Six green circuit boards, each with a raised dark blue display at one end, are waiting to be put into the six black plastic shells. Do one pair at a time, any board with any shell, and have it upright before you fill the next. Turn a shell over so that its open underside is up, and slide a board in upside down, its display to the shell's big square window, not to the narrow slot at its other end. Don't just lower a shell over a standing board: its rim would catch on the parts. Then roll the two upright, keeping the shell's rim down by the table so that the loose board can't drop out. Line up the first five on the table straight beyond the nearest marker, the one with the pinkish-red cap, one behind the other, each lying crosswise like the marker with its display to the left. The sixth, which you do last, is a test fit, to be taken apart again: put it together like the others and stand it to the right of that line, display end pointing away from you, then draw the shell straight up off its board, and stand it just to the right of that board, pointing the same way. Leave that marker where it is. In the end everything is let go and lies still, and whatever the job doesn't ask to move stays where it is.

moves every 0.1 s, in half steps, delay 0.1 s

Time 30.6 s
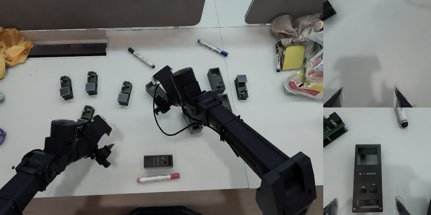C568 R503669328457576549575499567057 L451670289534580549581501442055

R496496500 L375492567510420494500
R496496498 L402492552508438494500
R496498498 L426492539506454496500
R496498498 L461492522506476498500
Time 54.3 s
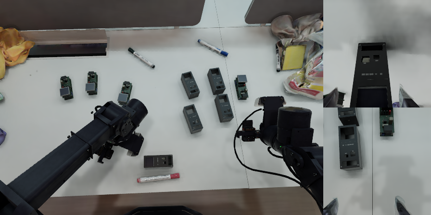C568 R574654296497582558600500505057 L456670287447583516469499405063

L490484500523496561500
L490484504516498537500
L490488504507500518500
L492488506504500506500
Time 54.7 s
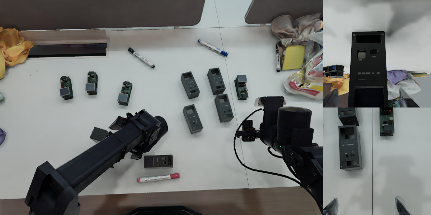C568 R574654296497582558600500505057 L455669287428566522470500404063

L494492504
L496494502
L496494502
L496496502
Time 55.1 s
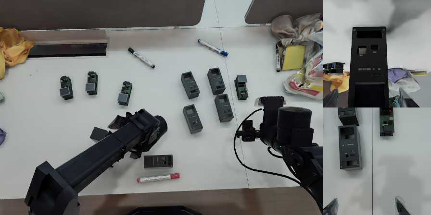C568 R574654296497582558600500505057 L455668287428565522470500404063

hold
hold
hold
hold
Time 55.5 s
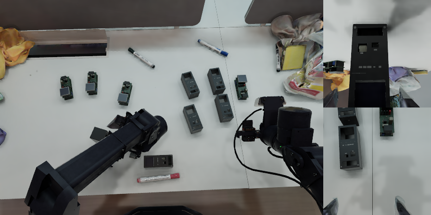C568 R574654296497582558600500505057 L454668287427565523470500405063

L498500500502500502460
L496500498502498502460
L498500498500500500460
L498500498500500500461
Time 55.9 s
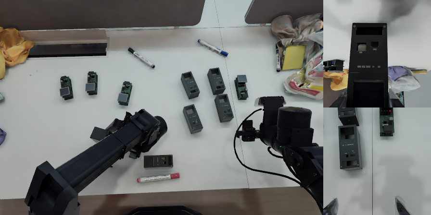C568 R574654296497582558600500505057 L454668287427564523471501404039

L510480496500506492461
L522460495503512484461
L564452493512534464490
L597458490518554451490
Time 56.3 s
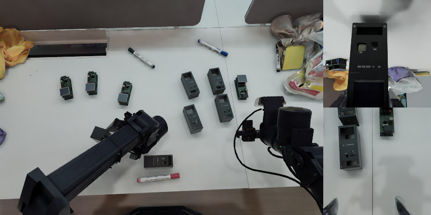C568 R574654296497582558600500505057 L458662286435569531463507407039

L614468493528568449490
L614472497536570454490
L614474501538570454490
L614470501538570450490
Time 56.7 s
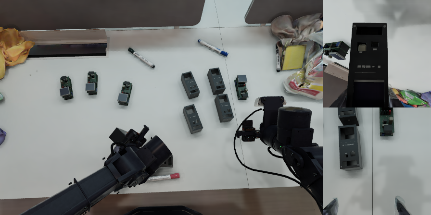C568 R574654296497582558600500505057 L476658282478574563434536434039

L616474501538570448490
L620478499538572446490
L596504502534552459490
L568522505529532471490
